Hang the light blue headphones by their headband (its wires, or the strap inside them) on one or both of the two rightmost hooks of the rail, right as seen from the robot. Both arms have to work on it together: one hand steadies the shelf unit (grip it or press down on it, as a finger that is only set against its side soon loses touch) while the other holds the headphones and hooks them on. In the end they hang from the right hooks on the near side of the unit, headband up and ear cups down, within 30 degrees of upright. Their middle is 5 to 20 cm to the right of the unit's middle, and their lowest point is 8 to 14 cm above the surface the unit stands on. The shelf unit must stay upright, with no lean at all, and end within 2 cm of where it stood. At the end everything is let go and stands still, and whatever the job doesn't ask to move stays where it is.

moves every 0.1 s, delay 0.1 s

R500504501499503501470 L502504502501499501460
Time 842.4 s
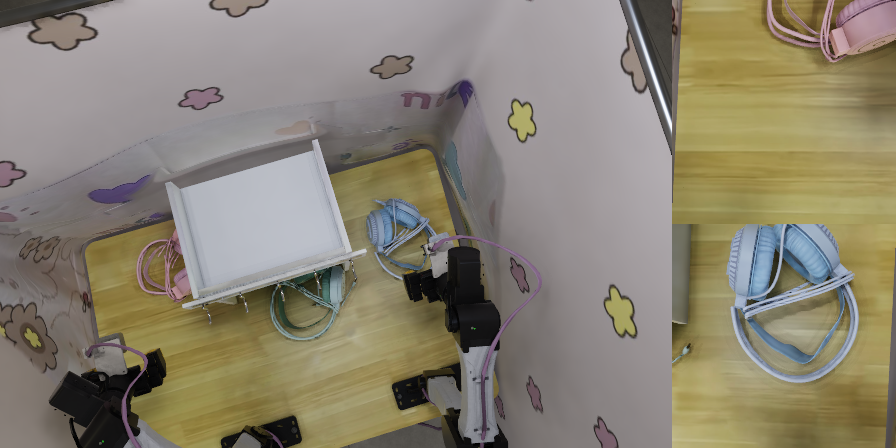C580 R556789279484587547595501531094 L396790231485587546596501529094

R501507501498505502470 L505508505501499501460
R502517502495512504484 L511518509504496504475
R503523504493519506500 L516520514507495508495
R504531506491527508500 L523527519513493512500
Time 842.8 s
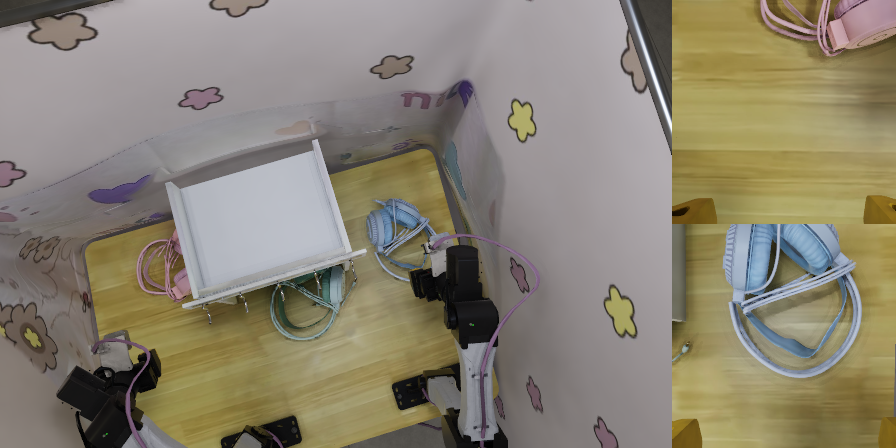C580 R557794278485589543597505523065 L400799232486588545595500530052

R505536508490533510500 L521528525518490515500
R504540509489536511500 L522529527524490516500
R504542510489538511500 L521525530530489517500
R504542511489540511500 L523515531537491516500
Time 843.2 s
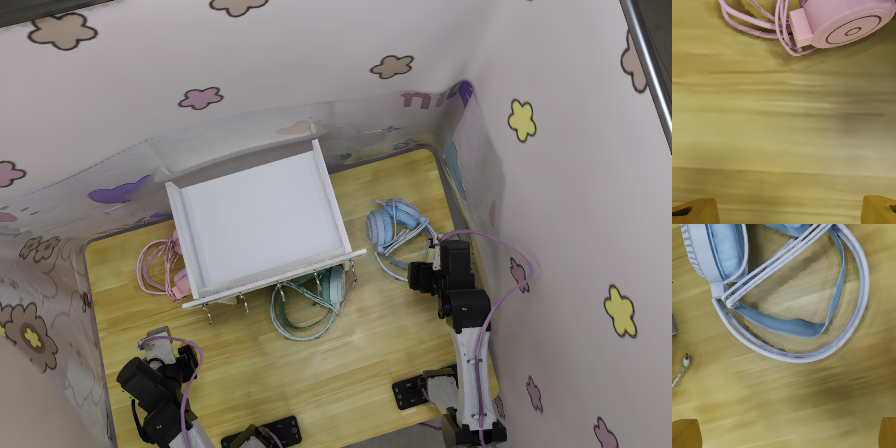C580 R558807279490593534598515490065 L414817236477581555594504533052

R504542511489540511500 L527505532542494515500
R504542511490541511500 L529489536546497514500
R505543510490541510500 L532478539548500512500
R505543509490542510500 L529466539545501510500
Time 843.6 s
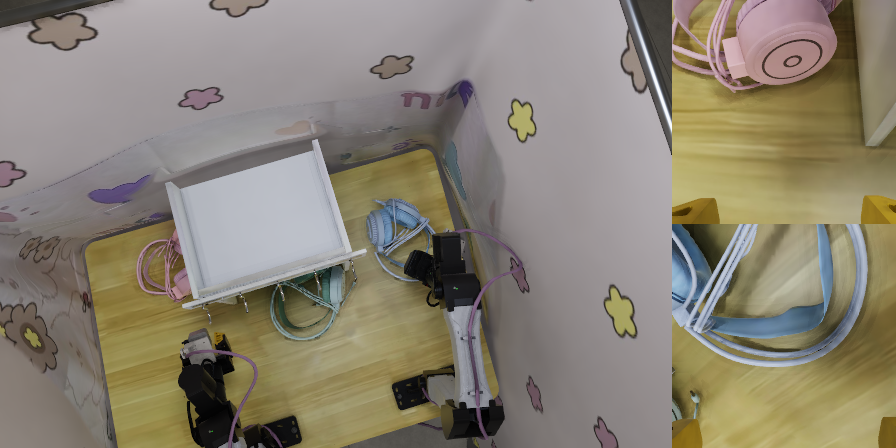C580 R559822281492597525586519453065 L430829243472556578595503531052

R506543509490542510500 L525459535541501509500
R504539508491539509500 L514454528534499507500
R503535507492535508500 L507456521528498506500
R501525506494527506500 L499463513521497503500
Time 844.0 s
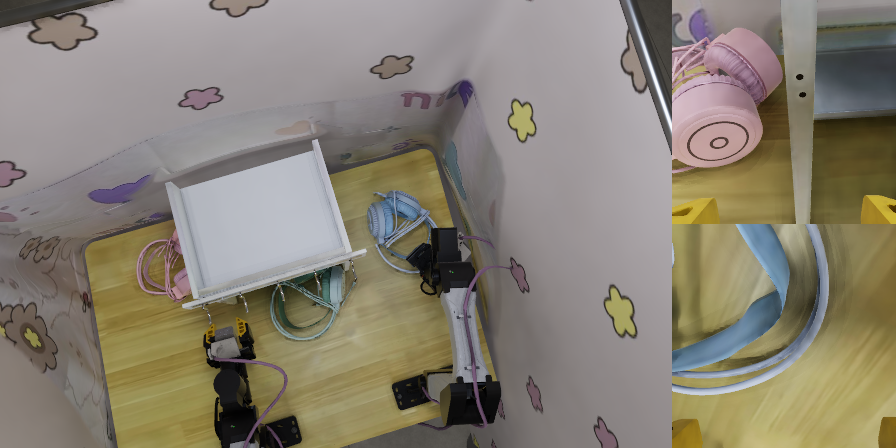C580 R561835282493598516561517423065 L438823252475530592597501526052

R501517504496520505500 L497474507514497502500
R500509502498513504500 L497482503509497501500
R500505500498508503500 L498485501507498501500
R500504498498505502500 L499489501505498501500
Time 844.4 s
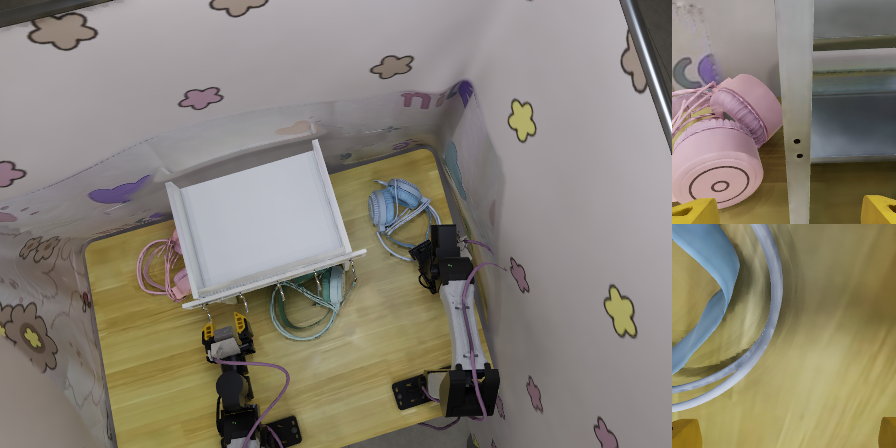C580 R561839284492598516548518414065 L438820254473523594596501528052

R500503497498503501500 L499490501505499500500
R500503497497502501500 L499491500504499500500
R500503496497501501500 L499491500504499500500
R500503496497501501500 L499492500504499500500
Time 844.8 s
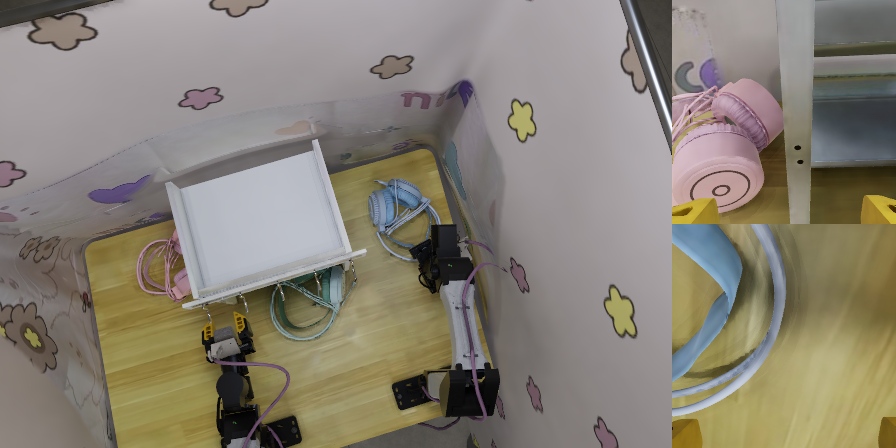C580 R561839284492598517547519414065 L438819254472522594596501528052

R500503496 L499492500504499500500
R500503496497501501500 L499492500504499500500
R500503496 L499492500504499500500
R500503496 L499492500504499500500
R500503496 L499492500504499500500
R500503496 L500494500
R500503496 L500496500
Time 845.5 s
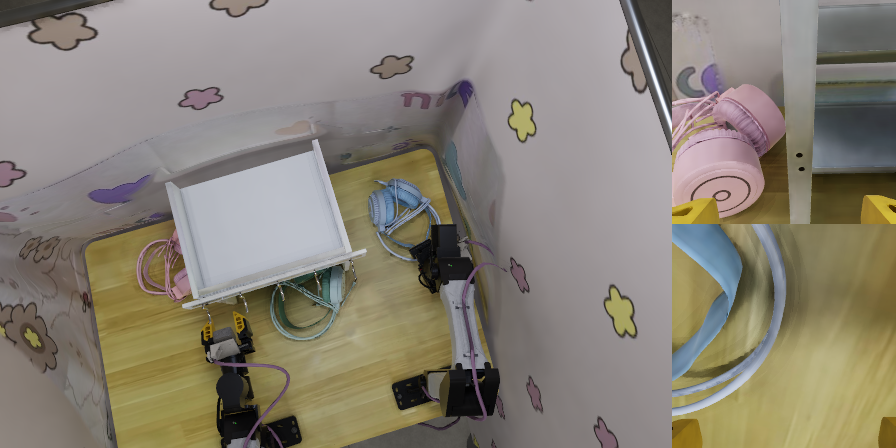C580 R561839284492598516546518413065 L438818254472519594596500529051

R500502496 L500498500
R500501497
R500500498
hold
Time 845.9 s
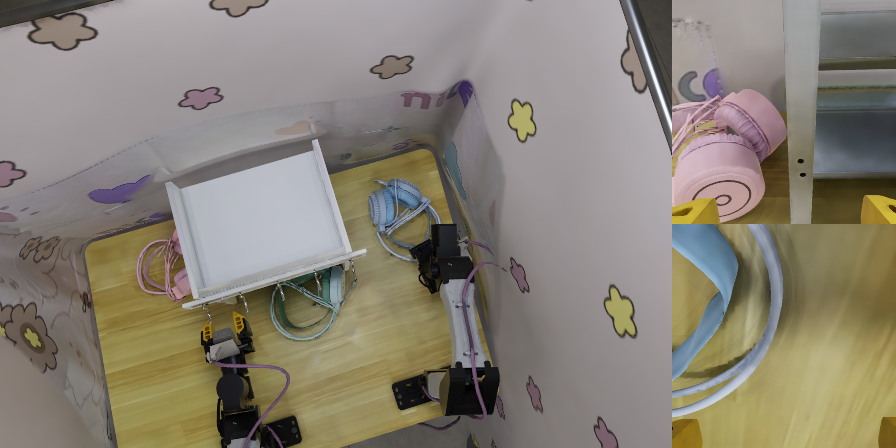C580 R561839284491598515546518413065 L437817254472519594596499529051

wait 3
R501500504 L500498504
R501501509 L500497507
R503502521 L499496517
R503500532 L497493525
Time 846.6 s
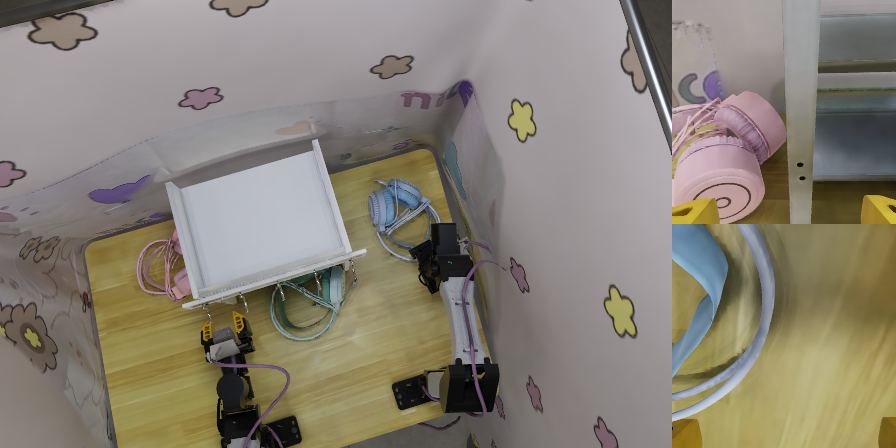C580 R561841284491599512545515412065 L438818255472519594596500529051

R504505536503500499500 L495491531
R503512534504500499500 L493485532504500501500
R502523524504500500500 L493481526506500501500
R501529518504499500500 L494480521507500501500
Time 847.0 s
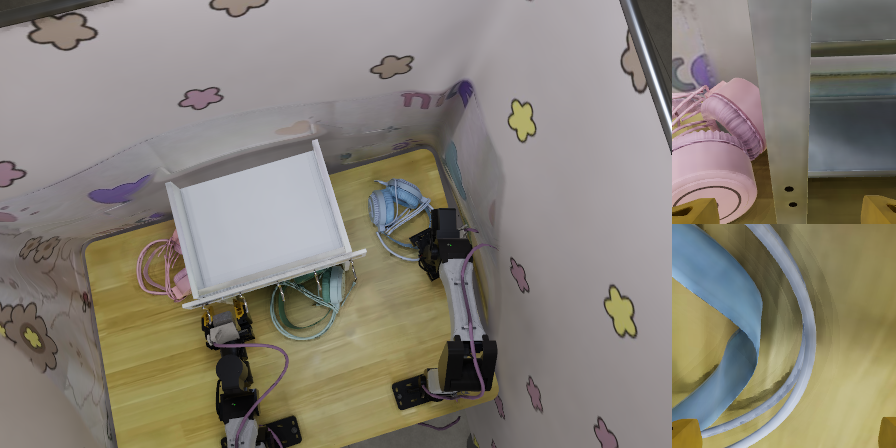C580 R562846293491599511544513411065 L436822263472524593596500529051

R501532513505499500500 L497482514506501501500
R500535508504499500500 L497485509505501501500
R500531508504499500500 L498486507504501501500
R500525510504499500500 L497488506503500501500
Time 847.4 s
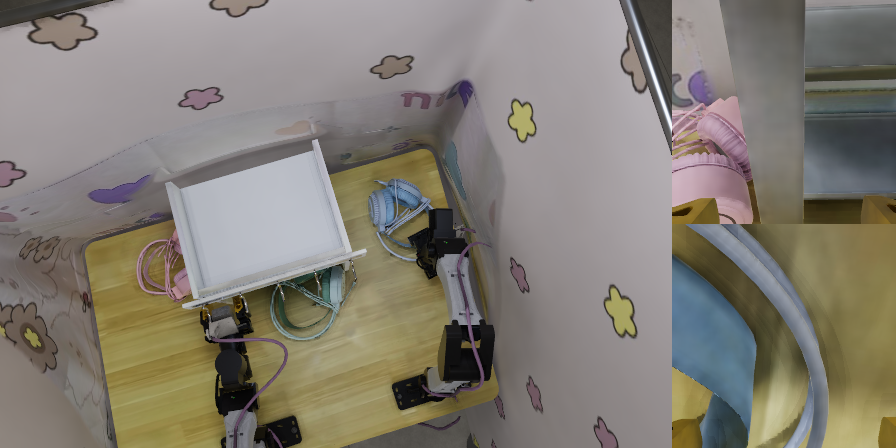C580 R562857293491599510544513411065 L436820265472521594596500529051

R500516511505499499500 L497489506
R500511509505499499500 L497490506
R500506506504499500500 L498490506
R500504505 L498491506
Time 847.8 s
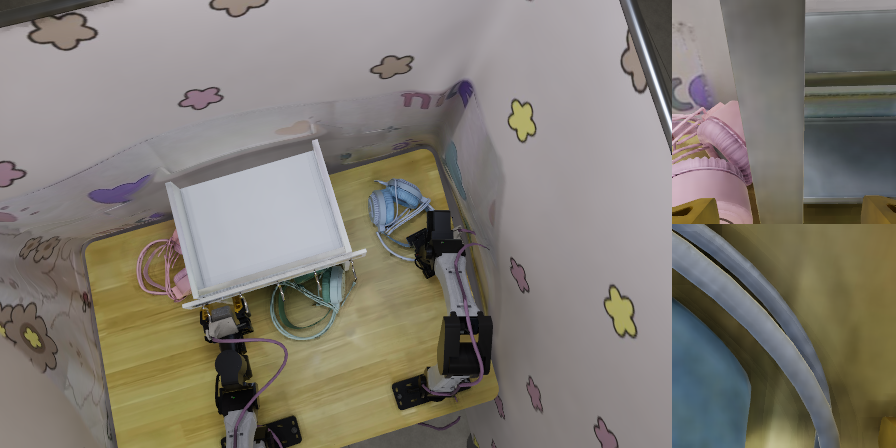C580 R562861294491599513544515411065 L436820265472520594596500529051

R500503504502499500460 L498491506
R500503504502499500460 L498491506
R500503503501499499460 L498491506
R499503502501498500465 L498491506
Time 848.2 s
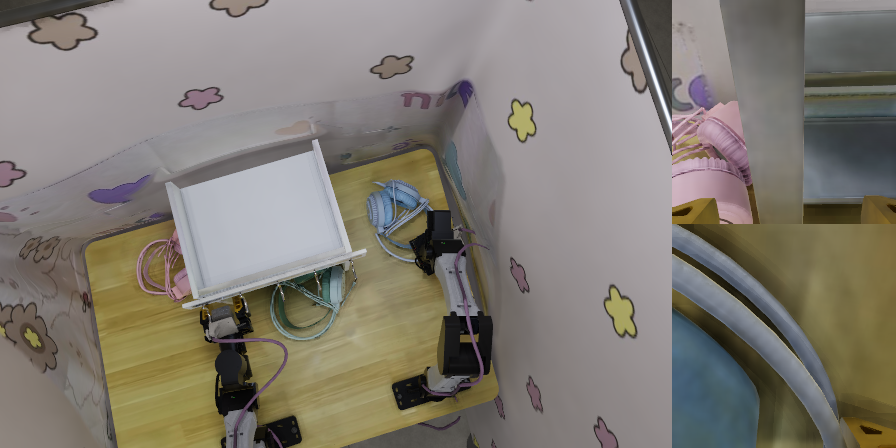C580 R562861295492599514543516411036 L436819266472520594596500529051

R499503502501498500465 L498492504
R499503501501498500465 L498494502
R499503502 L499498501
R499503501
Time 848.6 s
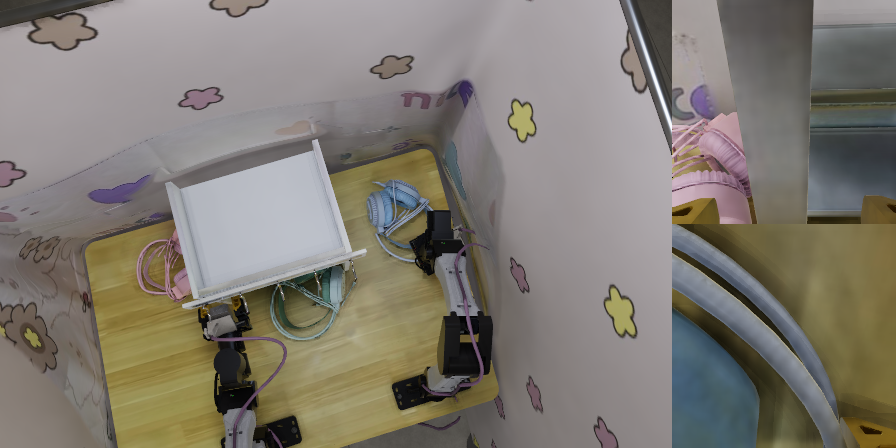C580 R562861295492599514543516411036 L435818267471519594596500529051

R499503502
R499503502
R499503502
R499503502
R499503502
R499503501
R499503502
R499503501
R500503502
R500503502
R499503501
R499499503 L500500500500501500460
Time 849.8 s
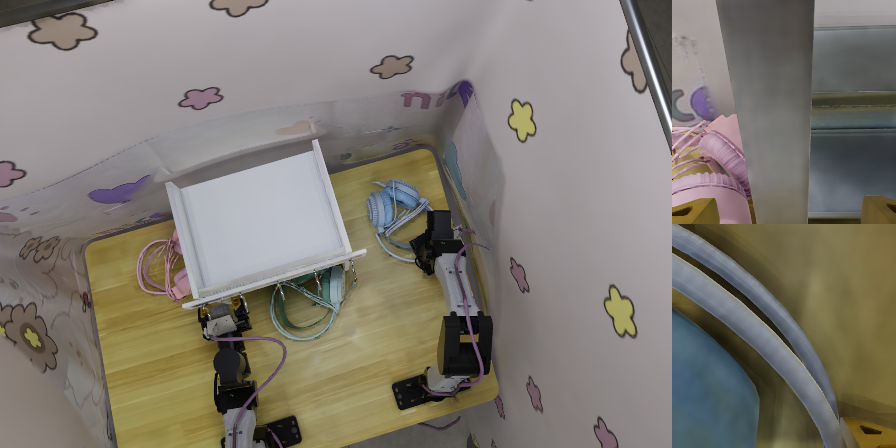C580 R562861295492599514544516411036 L435817267471518594596500529051

R499495504502498500490 L500500500500500500460
R498484507504498500490 L500500500500500500468
R498472510506498501490 L501500500500500500488
R501455510509497498490 L501500500500500500489
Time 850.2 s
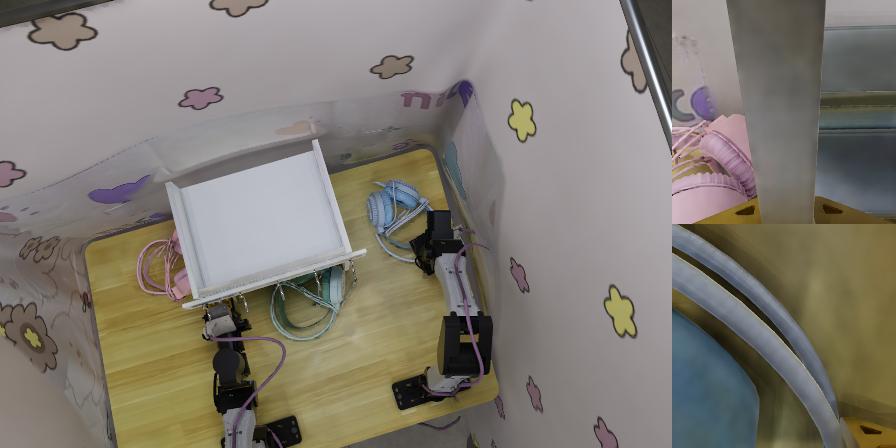C580 R562861295492599513544516411036 L435817267472518594596499529012

R504439510512495496490 L501500500500500500489
R510420506516491490490 L501500500500500500489
R515407502520488486490
R518403493520485481490
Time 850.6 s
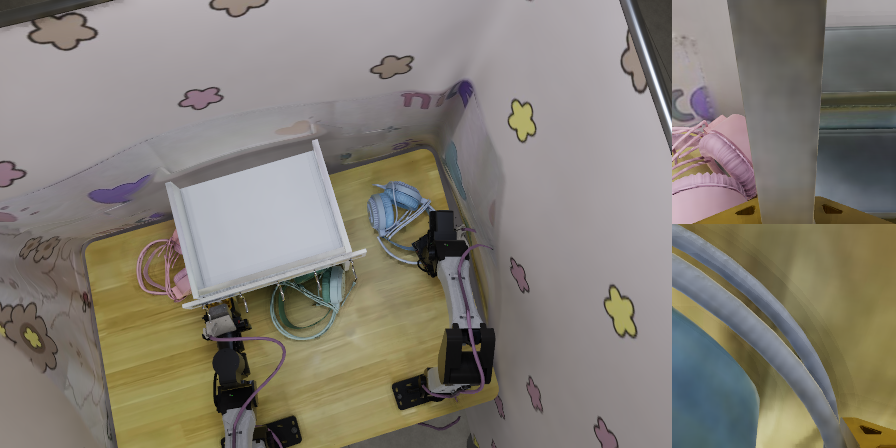C580 R565848293498599517550516415036 L435817267472518594596499529012

R519405484518483478490
R517412476516479475490
R516417472514477473490
R513423472514474472490
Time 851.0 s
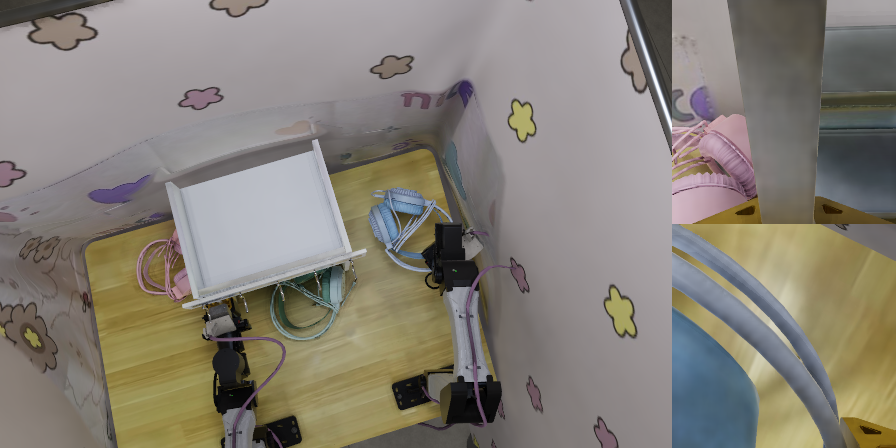C580 R570825285514595529569512429036 L435817267472518594596499529012

R511427474514473471490
R507433480514471472490
R504436484514470473490
R499440491515470475490
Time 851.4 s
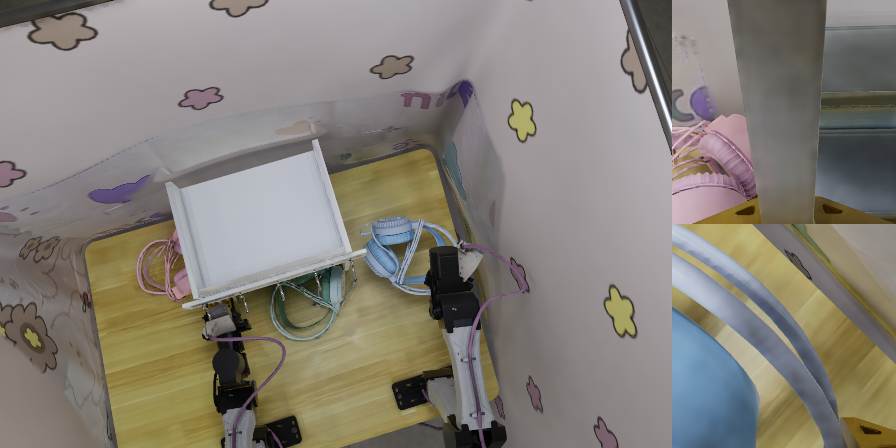C580 R572811276527587541589494455036 L435817267472518594596499529012

R494443496516469476490
R489446501517468478490
R485447504518468479490
R481449507519468481490
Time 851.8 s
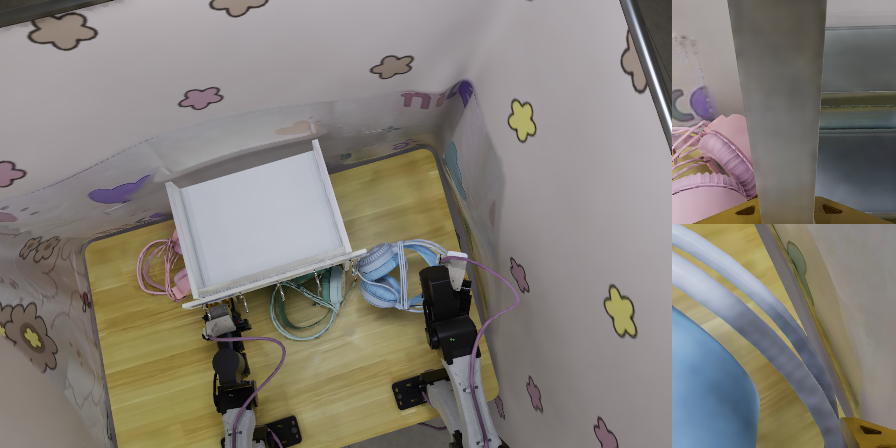C580 R568801273529579555596474488036 L435817267472518594596499529012

R476451509520468482490
R473453509520467484490
R471455508520467485490
R471456506520468485490
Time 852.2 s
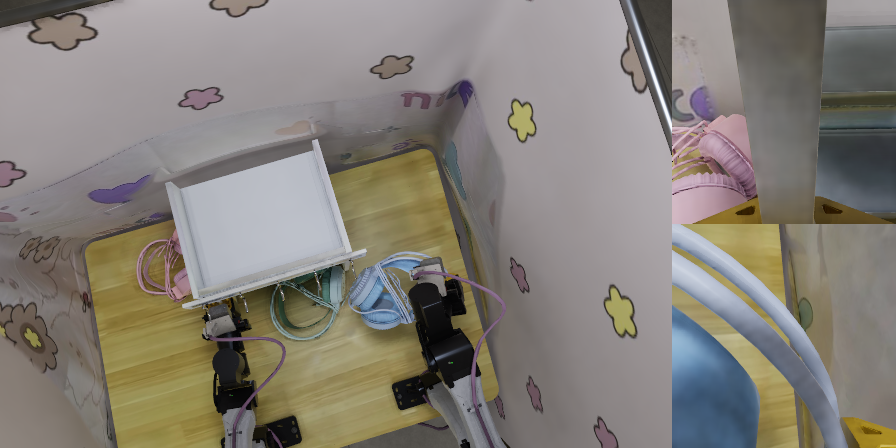C580 R560794273519570569587455521036 L435817267472518594596499529012

R469456504521467486490
R468456500521467486490
R468456496521467487490
R467455493522467488490
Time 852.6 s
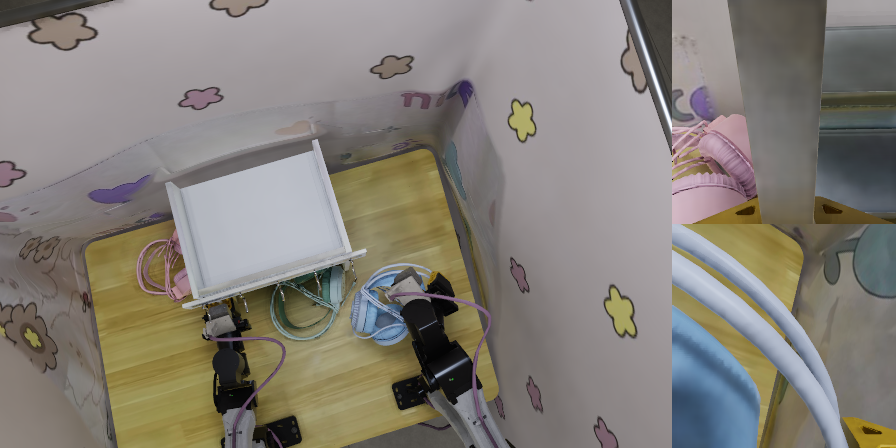C580 R551789272504561579564438545036 L435817267472518594596499529012

R467455491523467489490
R467454489525468489490
R466453487526468489490
R462453488528470489490
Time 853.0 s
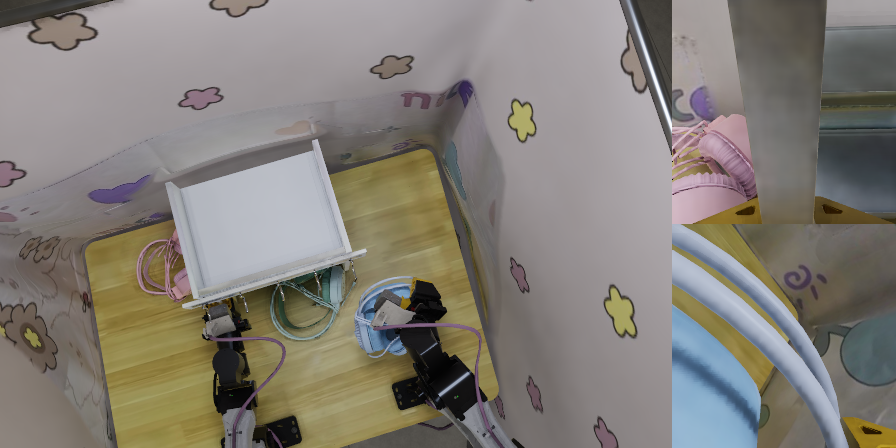C580 R542784268485552584533423554036 L435817267472518594596499529012

R459453488530472489490
R450455489532479493490
R446456491534487497490
R447458491532498505490
